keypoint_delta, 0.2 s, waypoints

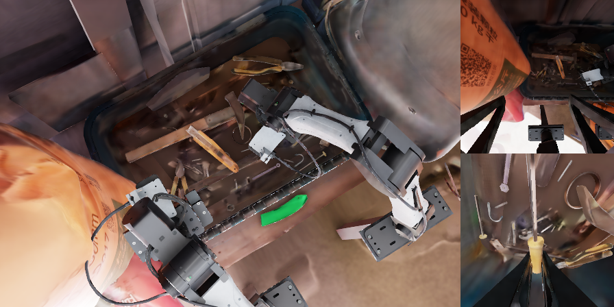R 125 1431 294, 10 99 12, -80 1 60, 18. L -124 1134 60, -23 89 39, 85 -1 53, 98. Camera 2222, 0 99 15, 100 0 0

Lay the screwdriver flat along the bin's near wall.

R518489483489500475546499471
